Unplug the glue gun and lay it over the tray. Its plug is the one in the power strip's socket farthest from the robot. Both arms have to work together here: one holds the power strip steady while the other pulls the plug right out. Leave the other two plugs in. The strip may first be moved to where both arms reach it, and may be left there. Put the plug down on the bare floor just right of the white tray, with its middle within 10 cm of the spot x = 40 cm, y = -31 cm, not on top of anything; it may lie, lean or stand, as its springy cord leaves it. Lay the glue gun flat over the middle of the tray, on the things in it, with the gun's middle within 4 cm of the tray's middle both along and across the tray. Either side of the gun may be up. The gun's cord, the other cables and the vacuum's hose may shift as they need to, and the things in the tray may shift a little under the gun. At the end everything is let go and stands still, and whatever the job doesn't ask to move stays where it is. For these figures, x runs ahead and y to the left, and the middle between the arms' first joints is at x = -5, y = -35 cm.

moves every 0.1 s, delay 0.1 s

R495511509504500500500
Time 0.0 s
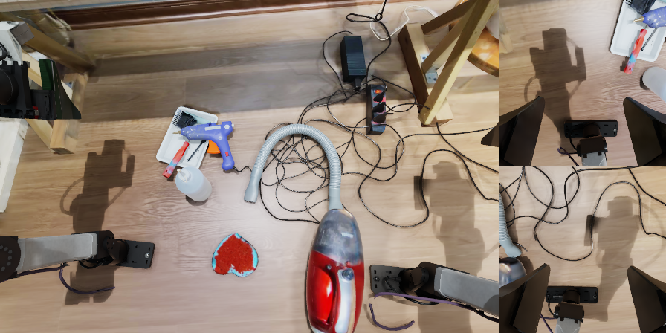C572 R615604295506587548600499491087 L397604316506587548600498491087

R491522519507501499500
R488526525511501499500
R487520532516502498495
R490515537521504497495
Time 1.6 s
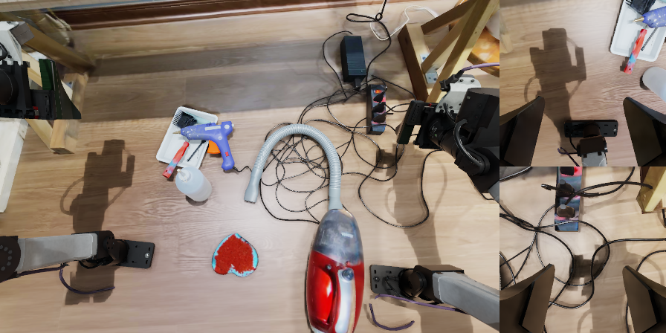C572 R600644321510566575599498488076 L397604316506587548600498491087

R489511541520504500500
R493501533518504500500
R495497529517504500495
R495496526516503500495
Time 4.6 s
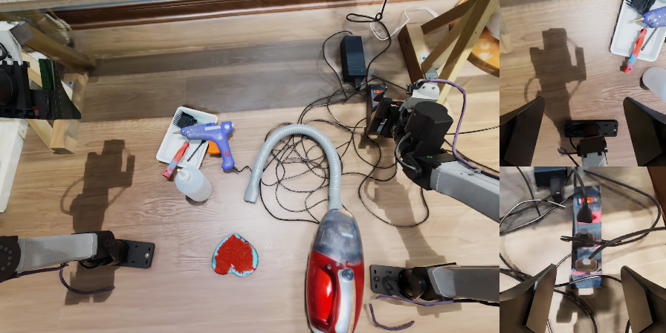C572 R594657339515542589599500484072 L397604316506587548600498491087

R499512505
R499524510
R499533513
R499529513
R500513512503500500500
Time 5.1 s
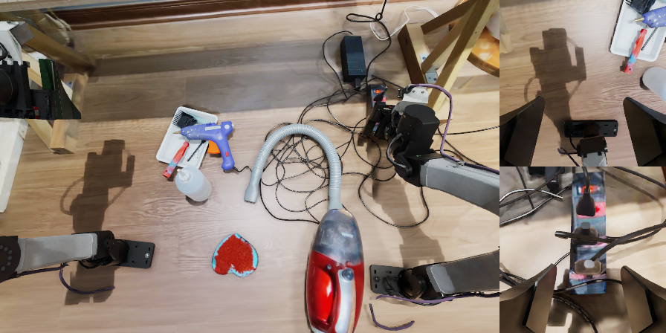C572 R594666341515545588599499484072 L397604316506587548600498491087

R500505513505500500500
R501502514505500500500
R502504514504500500500
R502501511
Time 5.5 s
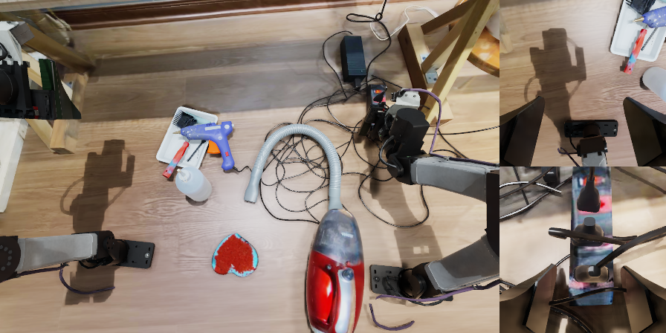C572 R593672343515545588599499483072 L397604316506587548600498491087

R502496512503500500500
R502494514504500500500
R503497515503500500500
R503498516503500500500
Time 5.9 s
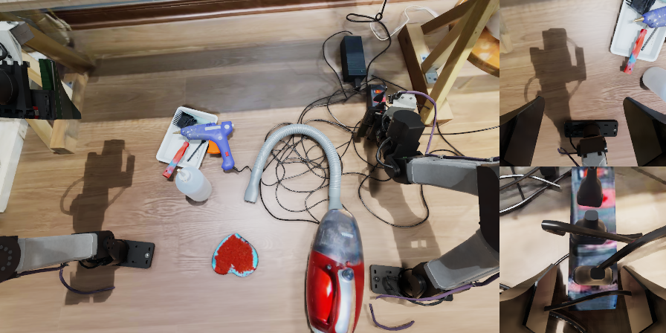C572 R593675344515545588599499483072 L397604316506587548600498491087

R502496516503500500500
R502497513
R502497511502499500460
R502497509501499500460
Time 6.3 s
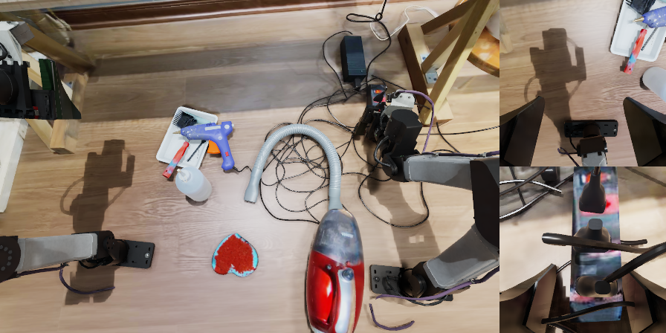C572 R593676346515543589599500483064 L397604316506587548600498491087

R502497508501499500460
R501497507500498500460
R501497507500498500460
R500497507500498500460
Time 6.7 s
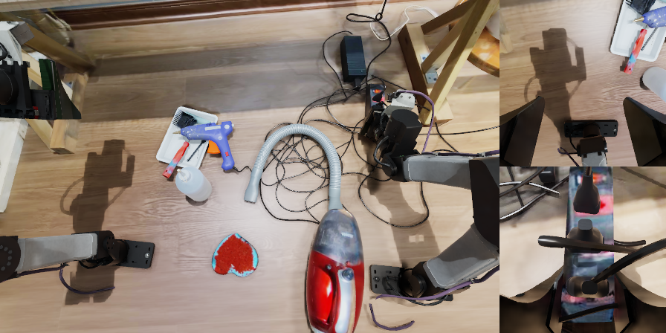C572 R593676346516542589598500482044 L397604316506587548600498491087

R500497507
R501497507
R501497507
R501497507
R500497507
R500497507
R501497507
R501497507
R501497507
R501497507
R501497507
R501497505
R501497504
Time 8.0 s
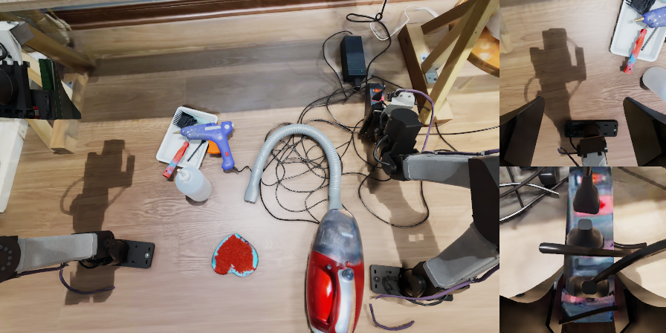C572 R593676347516542589598500483044 L397604316506587548600498491087

R502497504
R502497504
R501497504
R501497504
R501497504
R501497504
R501497504
R501497504
R501497503
R500497502
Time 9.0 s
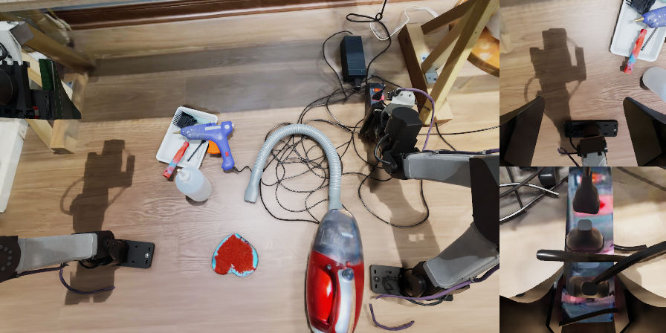C572 R594676348515543589599500483044 L397604316506587548600498491087

R500497502
R500498501
R500497501
R500497502
R500497502
R500497502
R500497501
R500497501
R500498501
R496489498
R492481495
R484472493501496499490
R477464491501493499490
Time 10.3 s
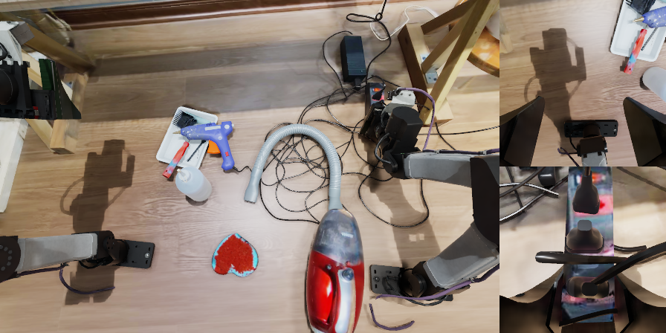C572 R594676347515544589599500483044 L397604316506587548600498491087

R465457493502487500490
R456451497505482500490
R463453502507484501490
R457452508510481502490
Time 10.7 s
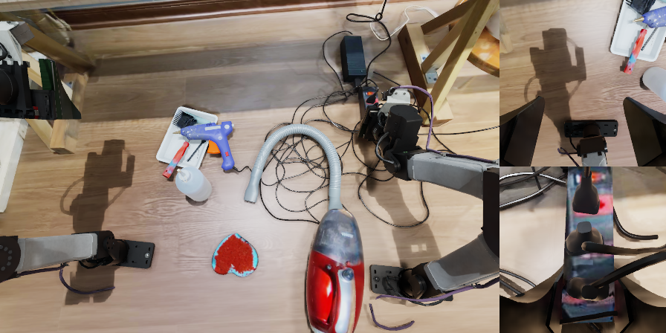C572 R588674343508551586600497493044 L397604316506587548600498491087

R453449513511478503490
R445450517512474504490
R439451519513471505490
R436452521514469505490
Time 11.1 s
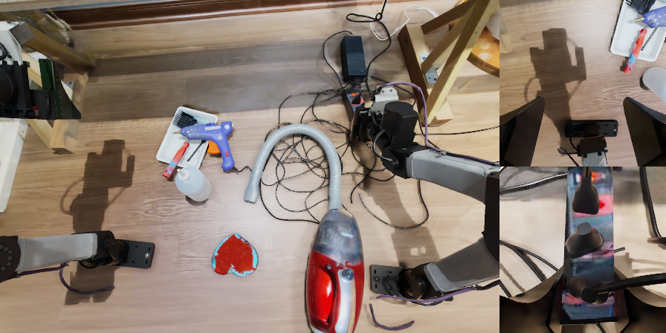C572 R578672343491555583599499511044 L397604316506587548600498491087

R435454523515468505490
R441459523515471505490 L513507502501502500493
R446464519513474505490 L526514505501505500493
R451467516512476505490 L537519507502506500500
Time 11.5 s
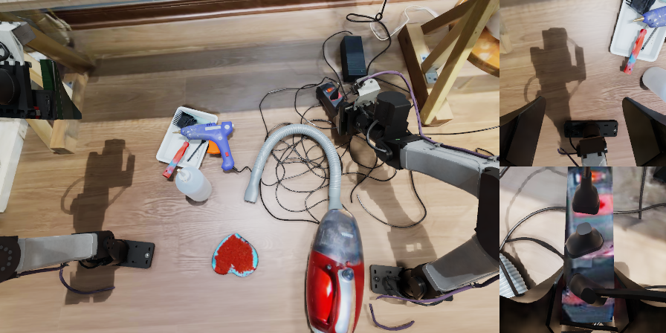C572 R564669346468553578593502537044 L398606316507588547599498489083

R461466514512482505490 L526509506504503500500
R460464515513482505490 L524505507507501500493
R457462515513481505490 L526506508508501500493
R452462517513478506490 L534512508507503500495
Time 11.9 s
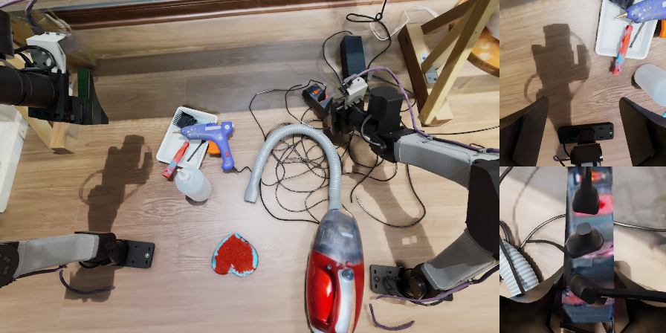C572 R557670347456554572586503550044 L409612318511589545598497481076

R458462514513481506490 L526507507506501500500
R457464512513481506490 L525507510506500500493
R456465510512480506490 L527508511507501500493
R452466512512478506490 L534514511506503500500
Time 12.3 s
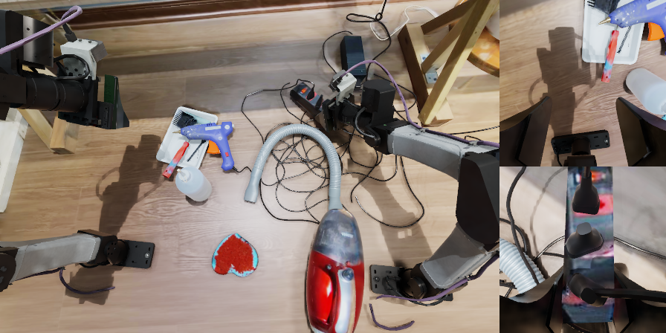C572 R549670350446553565579504562044 L419617319514588546597498475069

R458465510512481506490 L525510509505501500500
R457465508511480507490 L525510512505500499492
R455465508511479507490 L528513514505501500492
R451466509510477507490 L537520515504503500500
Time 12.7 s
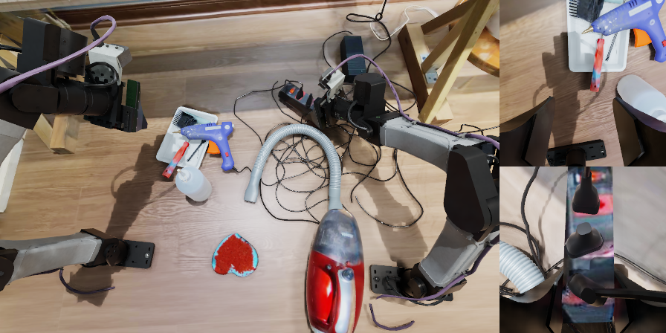C572 R542670352437552558569505572044 L429621320517586548595498470061

R458467506510480506490 L528517513503502500500
R457468503510479506490 L527516515503500500493
R456469502509478506490 L529515517504500499493
R452469504509476507490 L537518518504502500500
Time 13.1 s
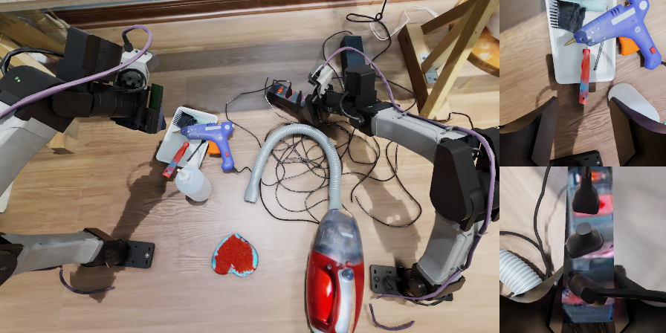C572 R535669354429551548558505581044 L439626322519585548593499465055

R459469501509480507490 L528515514503501500500
R458469498508479507490 L527515516504500500495
R457470497507478507490 L529514519505500499495
R453470501507476507490 L536517521505501499500
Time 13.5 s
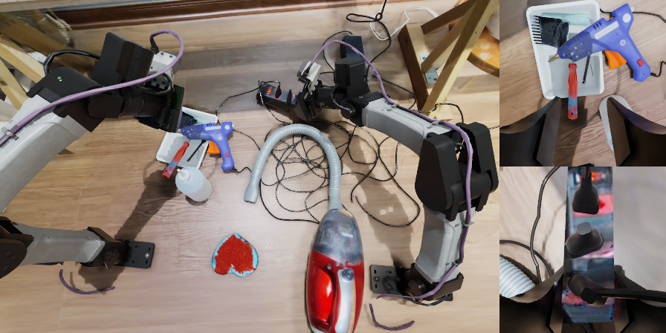C572 R527669356422550538547505588044 L448631326522585549592499460049

R460471497507480507490 L528514517504500499500
R463475492506480507490 L528510520505500498500
R464479490504481507490 L531506524506500497500
R462481494505480507490 L539508527507500497500
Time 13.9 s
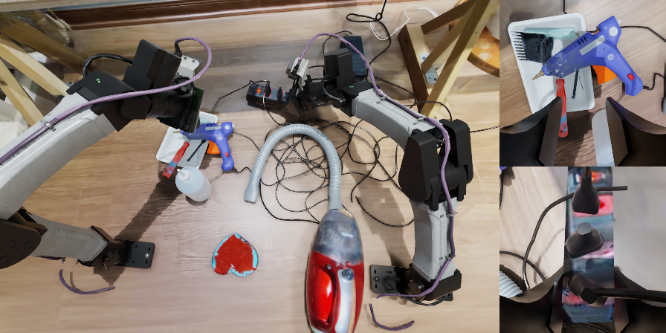C572 R521669359418549528535504594044 L457637329523584548590500457048

R467480492505483507490 L532504523506500498500
R470484489504485507490 L532502524507499497492
R473487487504487508490 L533500527507499496492
R472490491505487508490 L540502532508499496495
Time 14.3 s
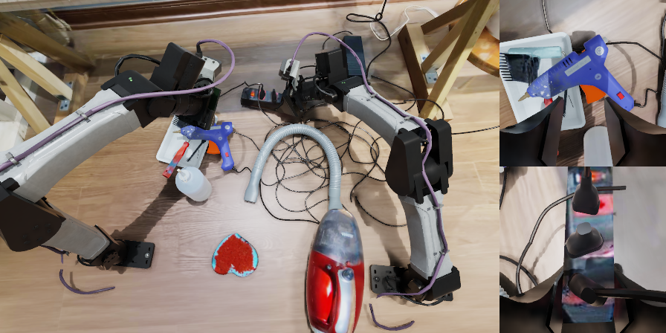C572 R517672359416550521527505596044 L466642334525583549589500455043

R474486492505488508490 L532503525506499497500
R474487493506489509490 L532504524506499497500
R476494491504491508490 L533503525507499497500
R476500491504492507490 L538503529507499496500
